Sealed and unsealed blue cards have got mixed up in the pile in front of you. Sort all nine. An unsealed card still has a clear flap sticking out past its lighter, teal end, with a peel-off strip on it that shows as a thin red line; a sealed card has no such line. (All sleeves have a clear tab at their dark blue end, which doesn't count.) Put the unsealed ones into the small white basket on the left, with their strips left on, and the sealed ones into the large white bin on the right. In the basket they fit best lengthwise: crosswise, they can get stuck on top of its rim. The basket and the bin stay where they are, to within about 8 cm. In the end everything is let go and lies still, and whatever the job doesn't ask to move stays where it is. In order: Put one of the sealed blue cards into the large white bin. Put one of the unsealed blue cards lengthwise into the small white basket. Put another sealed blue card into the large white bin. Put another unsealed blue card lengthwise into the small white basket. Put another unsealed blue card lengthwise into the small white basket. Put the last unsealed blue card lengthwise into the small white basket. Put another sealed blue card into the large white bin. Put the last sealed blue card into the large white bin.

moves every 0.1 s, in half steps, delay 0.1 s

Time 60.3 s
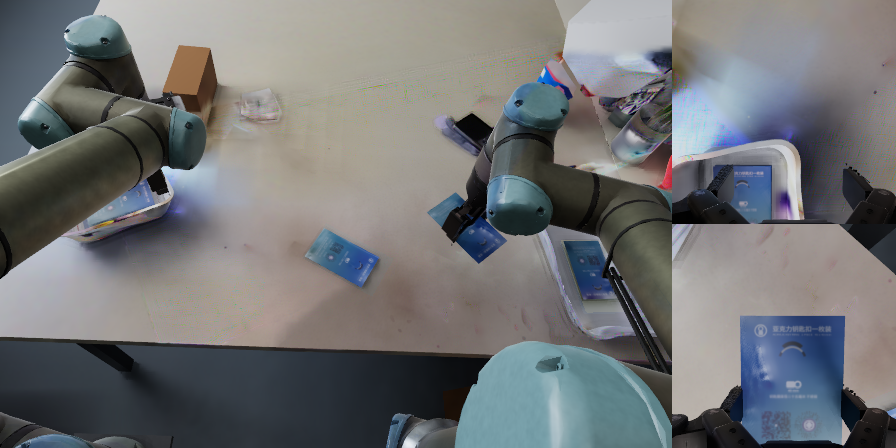C559 R574685357500600500420500441079 L423686382500600500543500410087

R661500486500538500490
R659500486500538500490
R662502488500538500490
R664502487500538500490
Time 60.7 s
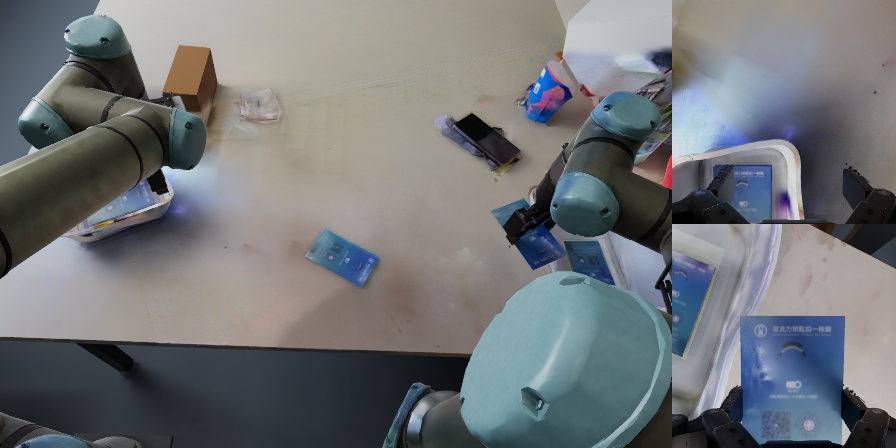C559 R604685354500600500408500461079 L423686382500600500543500410087

R664504487500538500490
R661506486500538500490
R644546488500534500490
R626582490500530500490
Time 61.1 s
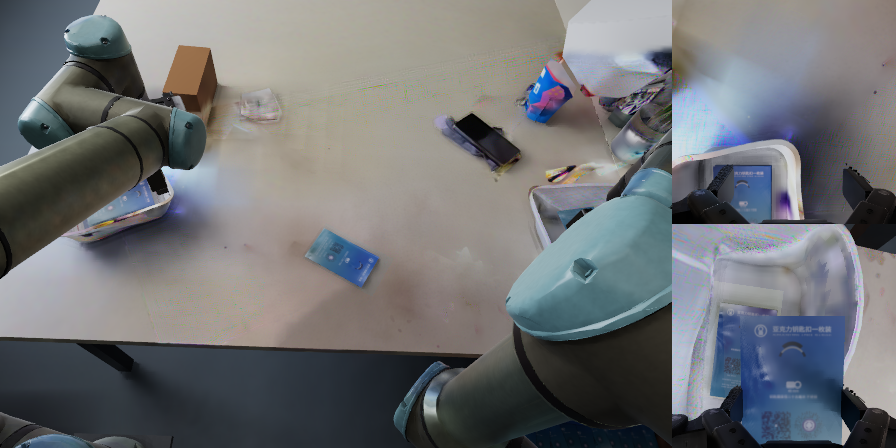C559 R633686352500600500401500484079 L423686382500600500543500410087

R574616494500518502490
R534624494500508502490
R504602498
R502574498
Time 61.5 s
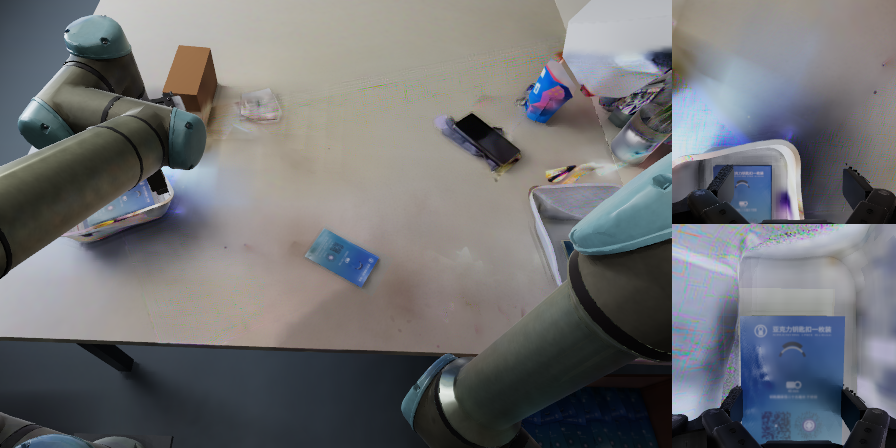C559 R647706351500600500400500495079 L423686382500600500543500410087

R500534498498500500514
R498516498498500500508
R498502498500500500508
hold
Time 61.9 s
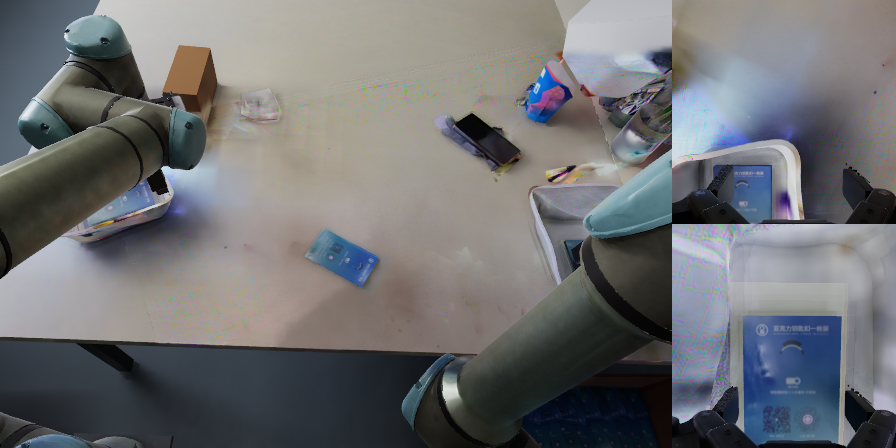C559 R647712351500600500400500495086 L423686382500600500543500410087

hold
hold
hold
R500480498
R500462498
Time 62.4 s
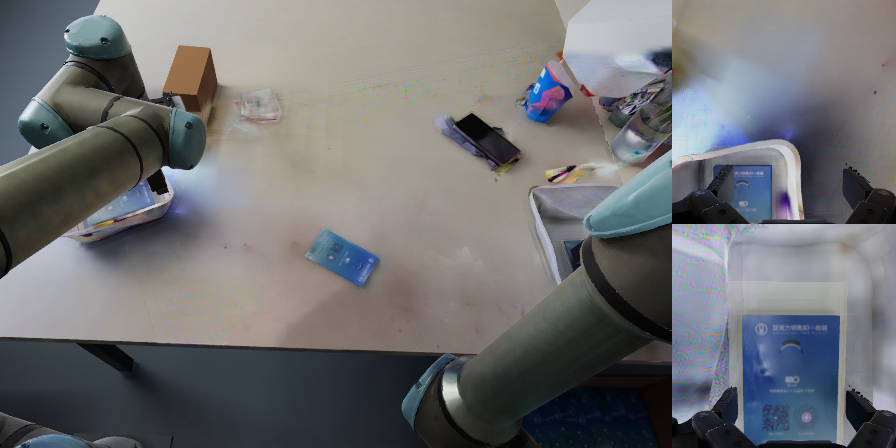C559 R646712351500600500400500495087 L423686382500600500543500410087

R500416500
R498386502
R458376505500492498500
R420390507500484498500
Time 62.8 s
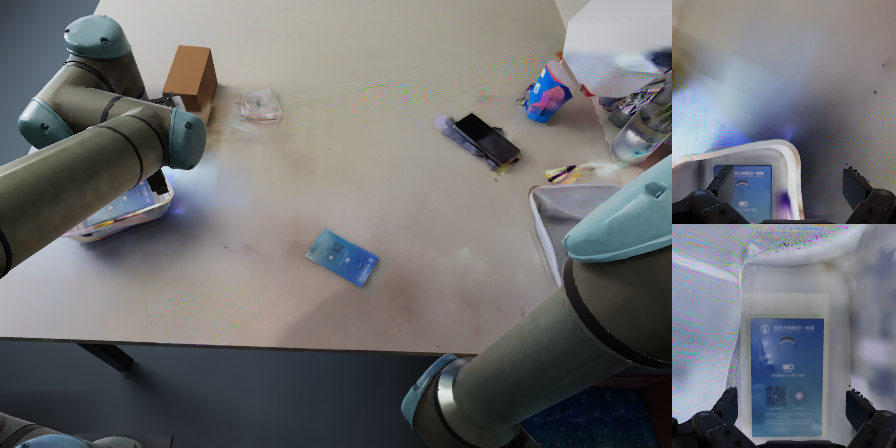C559 R645697351500600500400500495087 L423686382500600500543500410087

R376436510500474498500
R360472510500470500500
R346498509500468500500
R346498509502468500500
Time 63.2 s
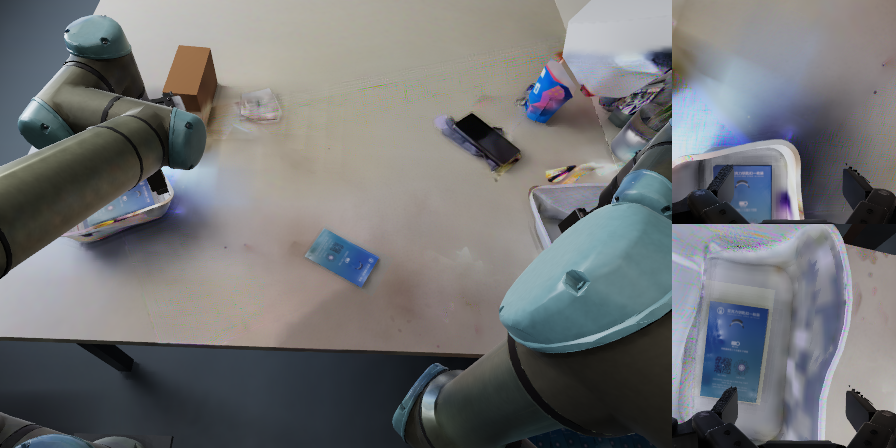C559 R624686352500600500402500479087 L423686382500600500543500410087

R346502509502468500500
R346506509502468498500
R348510509500470498500
R348516509500470498500
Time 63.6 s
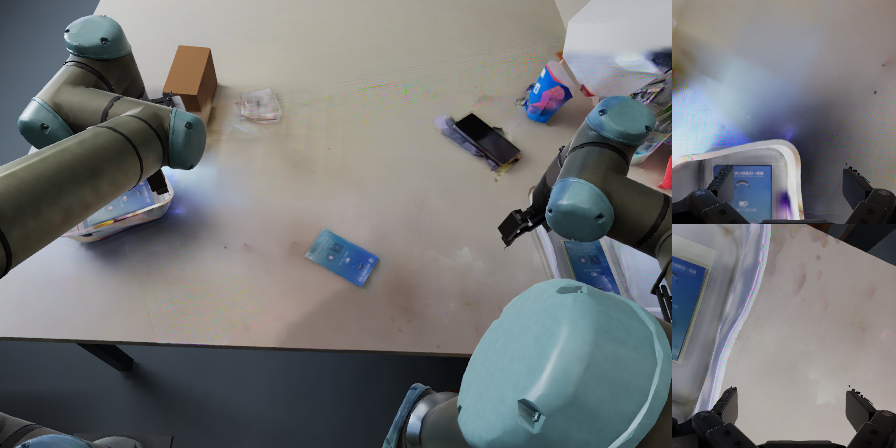C559 R595686354501600501409501459087 L423686382500600500543500410087

R350520509500470500500
R348524509500468500500
R348526507500468498500
R348526509500468498500
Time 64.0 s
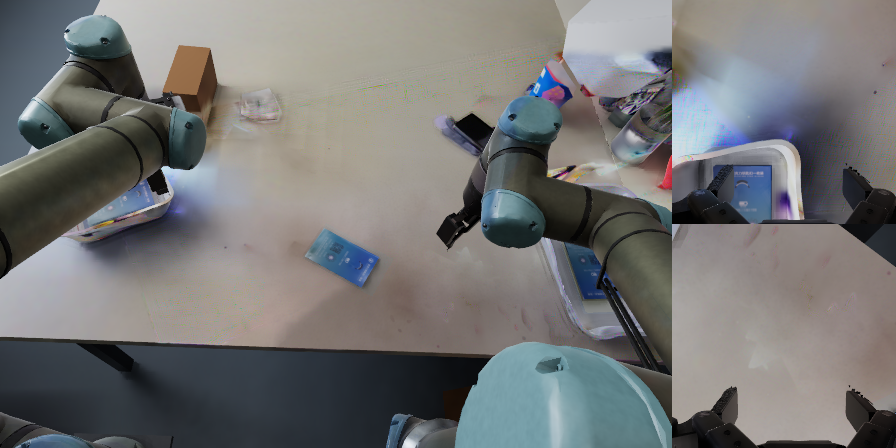C559 R567690356501600501418502442087 L423686382500600500543500410087

R350524511500470498500
R350524511500470500500
R350526509500470498500
R348526509500468498500
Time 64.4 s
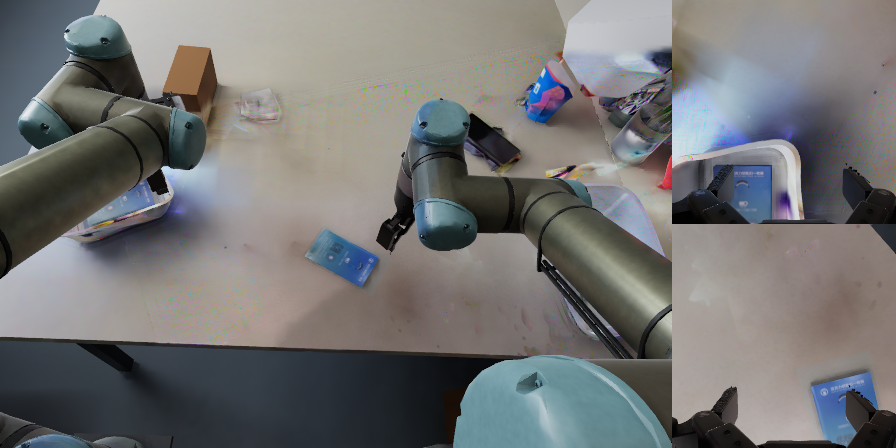C559 R539694357502600501431502427087 L423686382500600500543500410087

R354524511500470498500
R362522510500472500500
R398516508500480500500
R426512504500486500500
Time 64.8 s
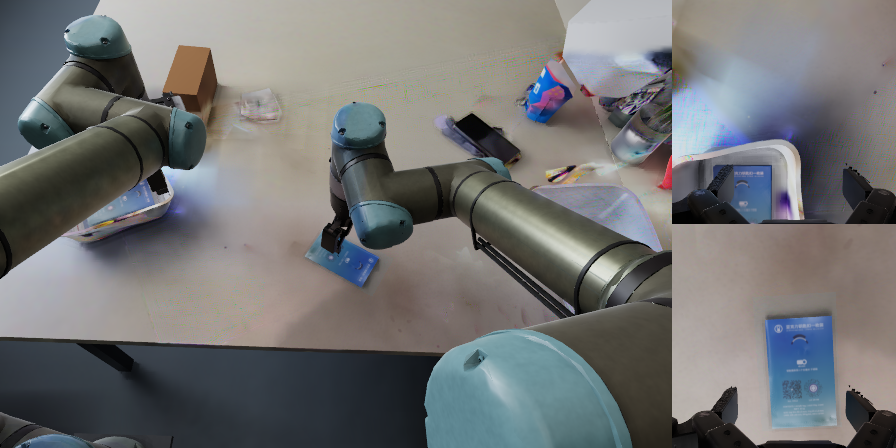C559 R514699359503600501446502416087 L423686382500600500543500410087

R466506502500494500500
R484504502
hold
hold
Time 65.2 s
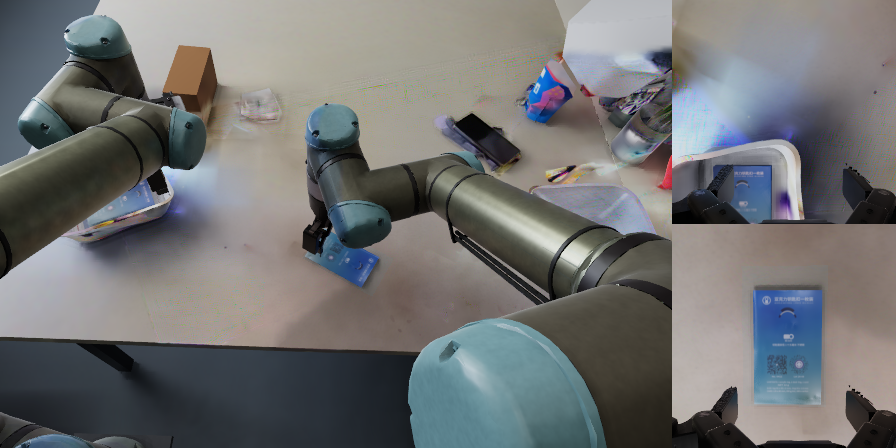C559 R507700359503600501450502414087 L423686382500600500543500410087

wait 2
R506514497
R513526494
R528556485498500502500
R536574482498500504500
R530578482
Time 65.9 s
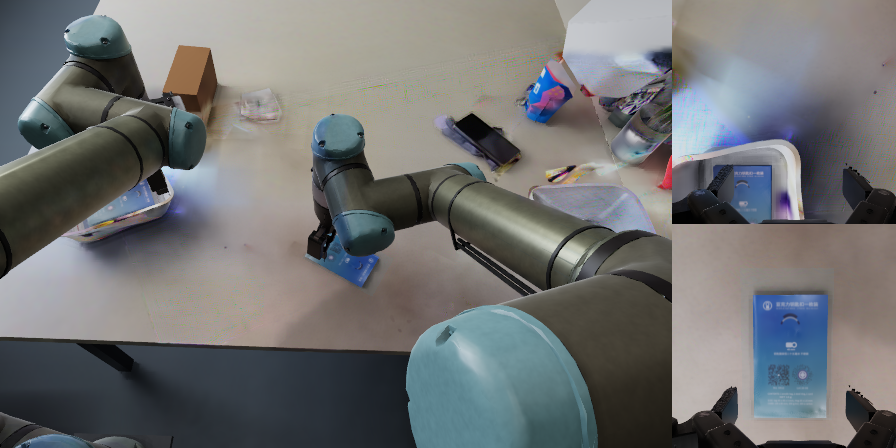C559 R510706358502600501450502414087 L423686382500600500543500410087

R517564490
R506542495
R502528498
R500514498
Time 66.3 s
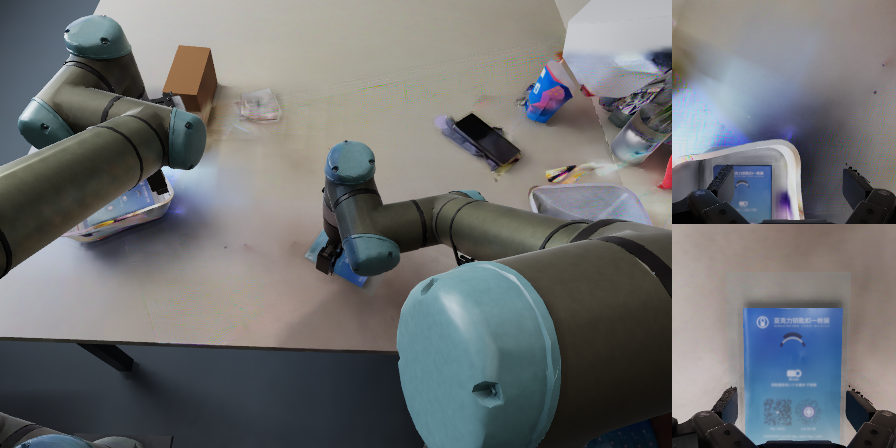C559 R513716357501600501450501414087 L423686382500600500543500410087

R500512498
R500506498
R500504498
hold
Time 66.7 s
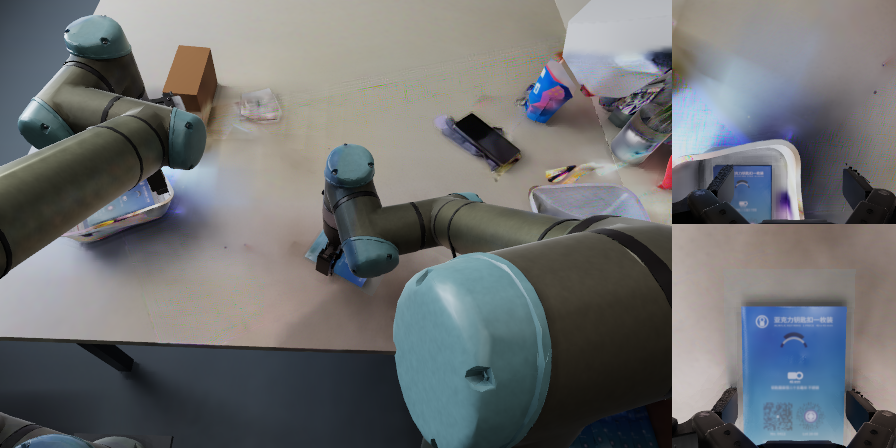C559 R513718357501600501450501414087 L423686382500600500543500410087

hold
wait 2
R500502498500500500489
R500500498500500500489
R500492500500500500490
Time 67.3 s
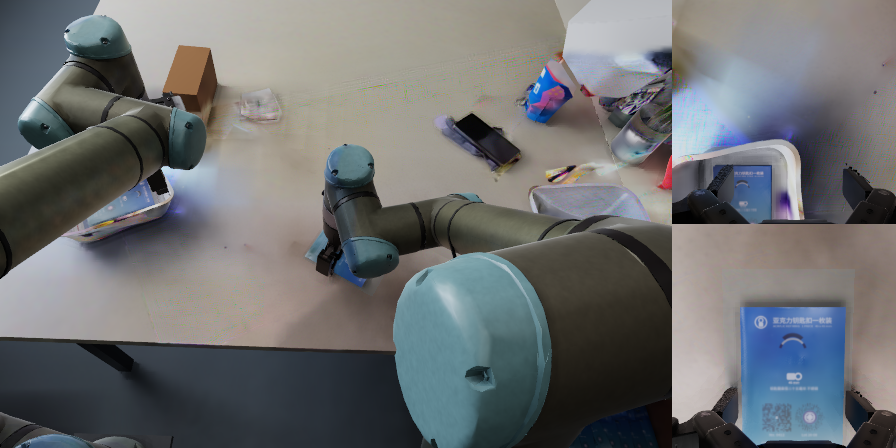C559 R513718357501600501450501414083 L423686382500600500543500410087

R502480498
R502448500
R502416502
R537386504500510502487
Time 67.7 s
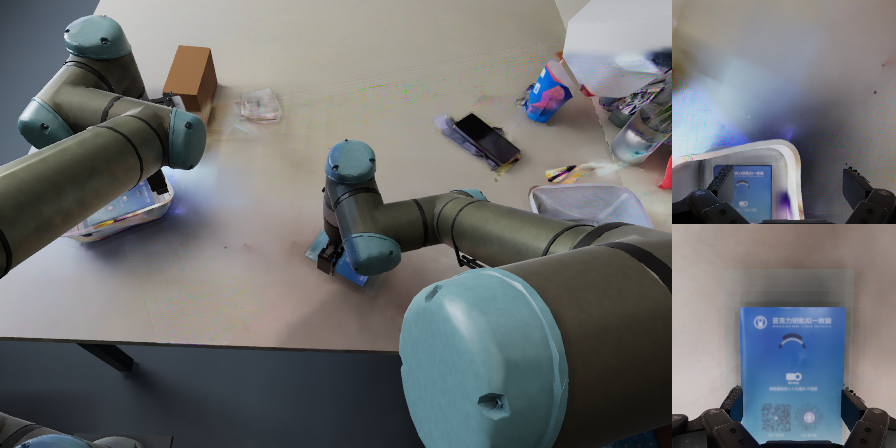C559 R513713356501600500450501414079 L423686382500600500543500410087

R569374502500518502487
R619394499500530502487
R642424496502534500490
R658452494500540500490
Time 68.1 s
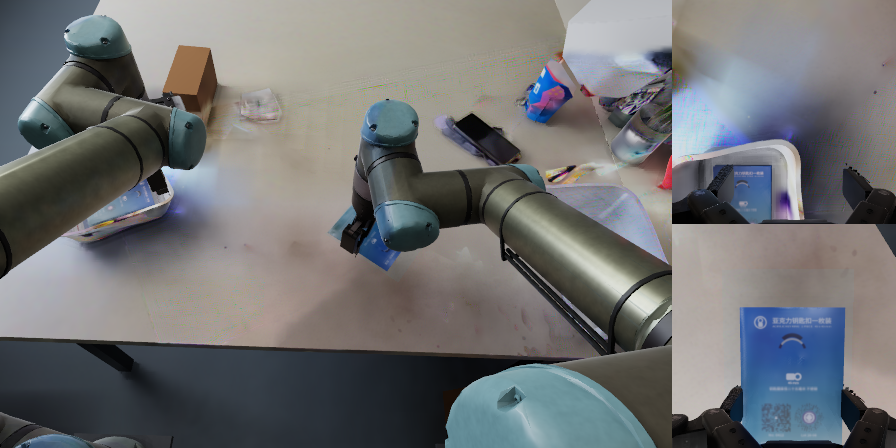C559 R528693356500600500439500421079 L423686382500600500543500410087

R652454495500538500490
R618468497500530500490
R586476496500520500490
R538488498500508500490
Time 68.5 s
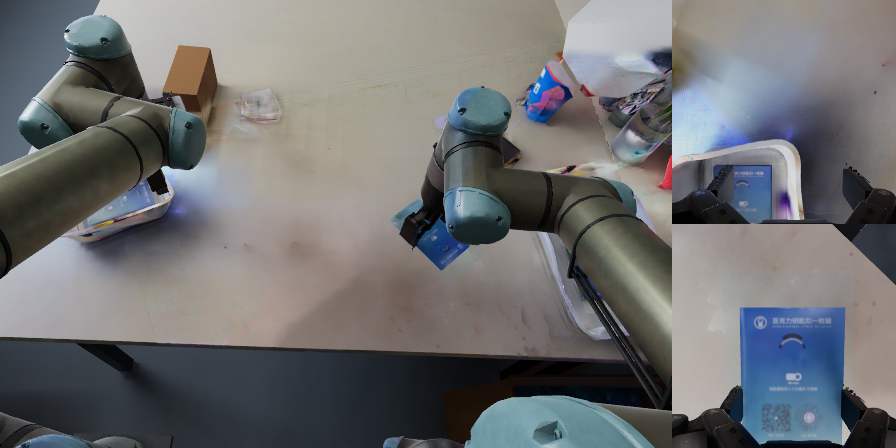C559 R553686355500600500423500436079 L423686382500600500543500410087

R516494500
hold
hold
R522498499500504500490
R542498499500510500490
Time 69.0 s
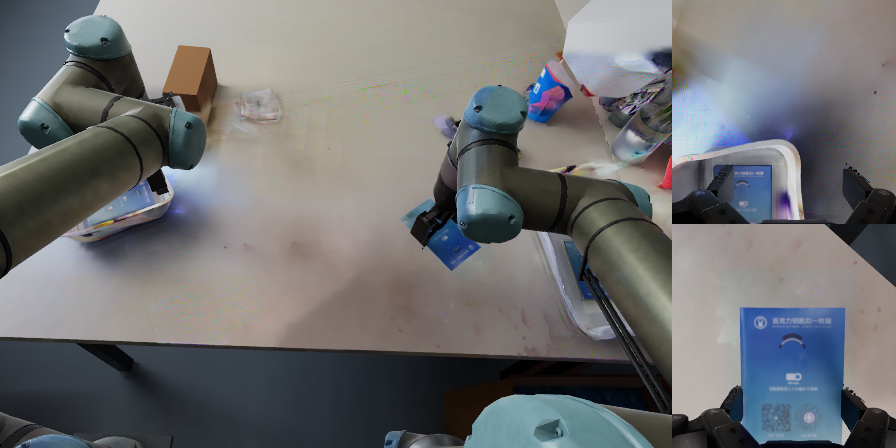C559 R557685354500600500421500438079 L423686382500600500543500410087

R592498498500518500490
R622500496500524500490
R652500495500530500490
R657500496500532500490
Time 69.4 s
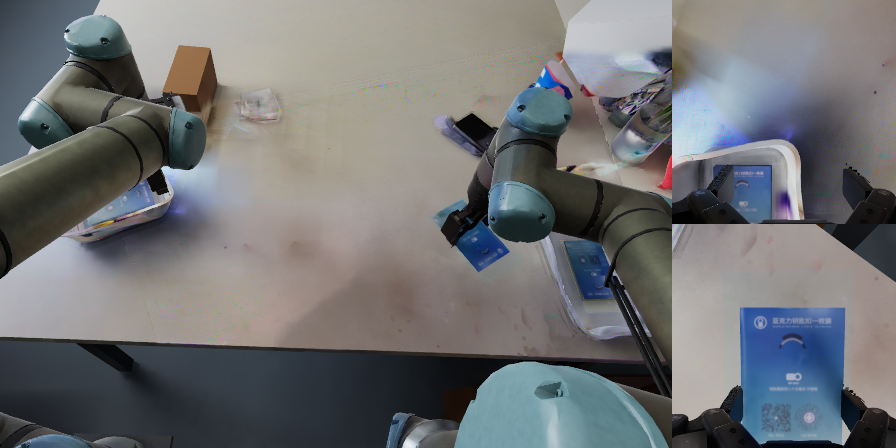C559 R574685354500600500415500448079 L423686382500600500543500410087

R661500496500532500490
R661500498502532500490
R661500498502532500490
R663500498500532500490
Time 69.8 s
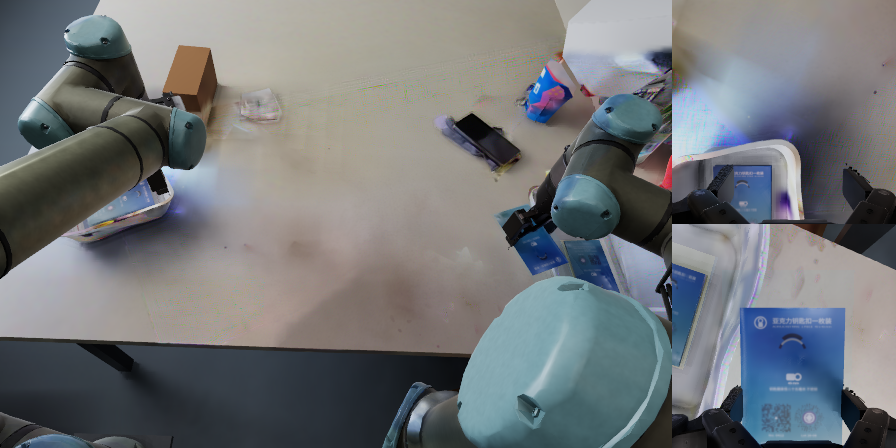C559 R604685353500600500406500467079 L423686382500600500543500410087

R661502498500530500490
R661504496500530500490
R644540496500528498490
R629576497500526500490
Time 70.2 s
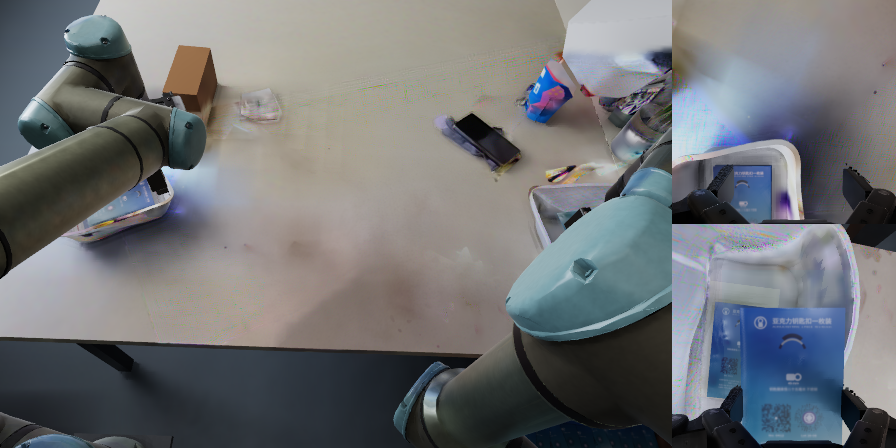C559 R633686353500600500401500486079 L423686382500600500543500410087

R578610497500516500490
R540616497500508500490
R506596499
R504570498
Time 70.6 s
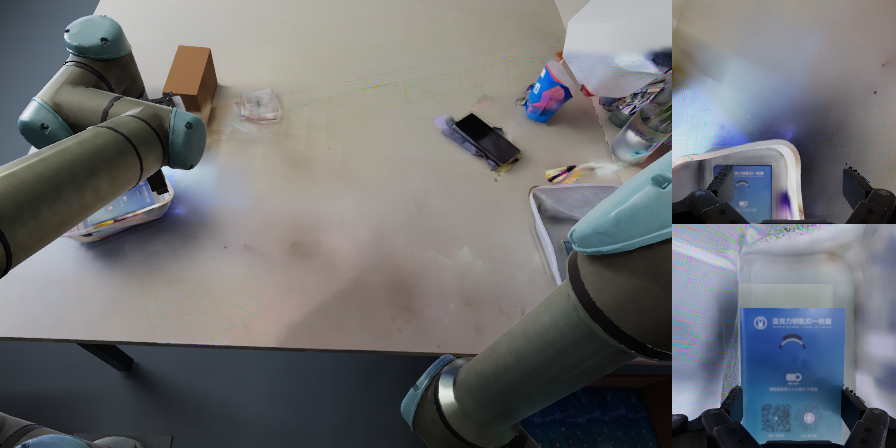C559 R646705352500600500400500495079 L423686382500600500543500410087

R502532498500500500514
R500512498500500500508
R500500500500500500508
hold
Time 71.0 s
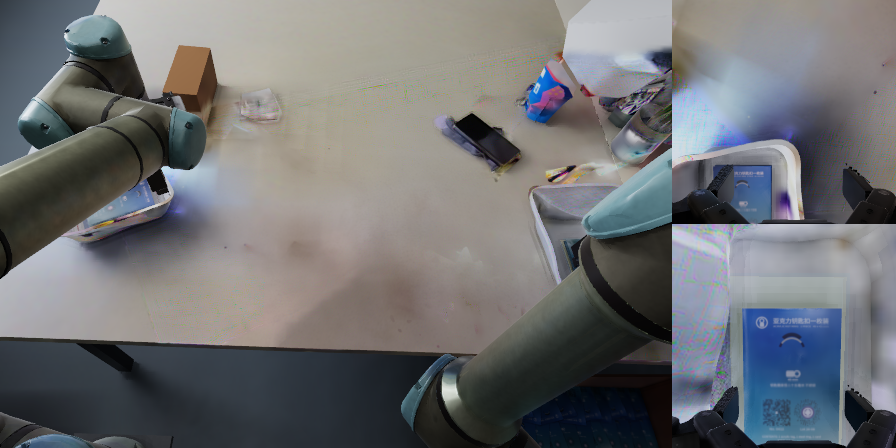C559 R646711352500600500400500495086 L423686382500600500543500410087

hold
hold
R500480500
R500460500
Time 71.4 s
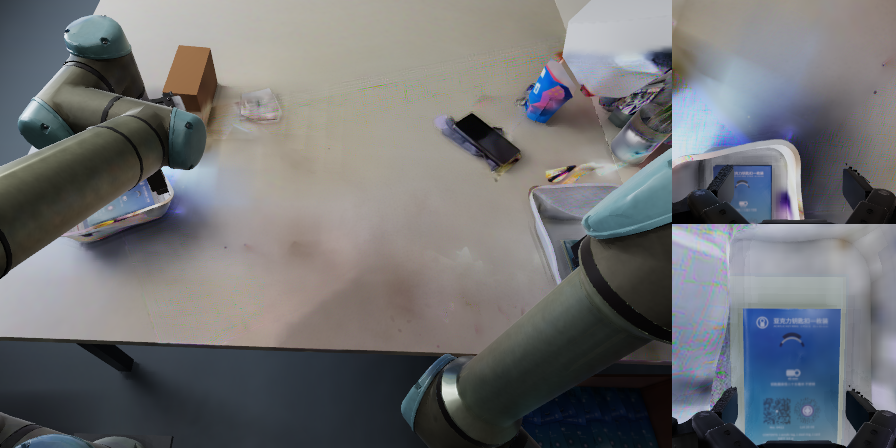C559 R646711352500600500400500495087 L423686382500600500543500410087

R502414502
R502384502
R502362502
R502364502
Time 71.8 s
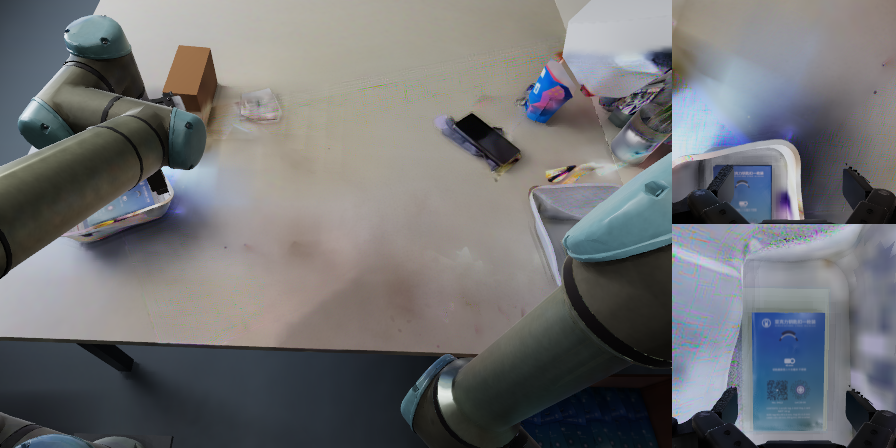C559 R646695352500600500400500495087 L423686382500600500543500410087

R502394502
R502424500
R500464500
R502482502
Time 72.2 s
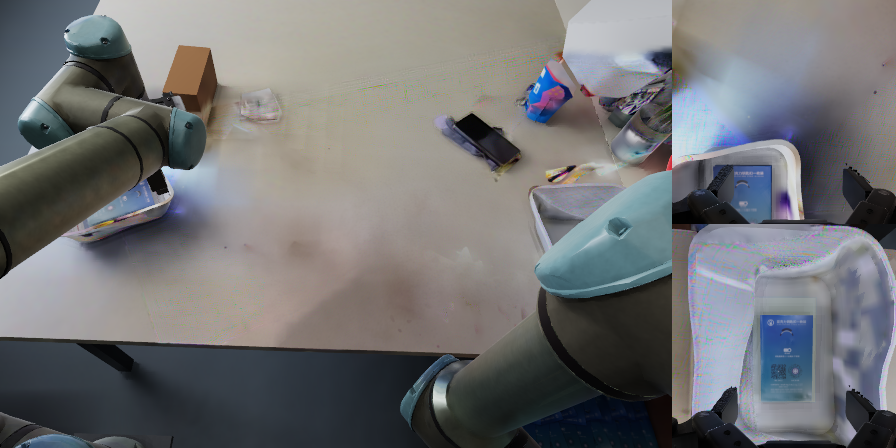C559 R646678352500600500400500495087 L423686382500600500543500410087

hold
hold
hold
hold
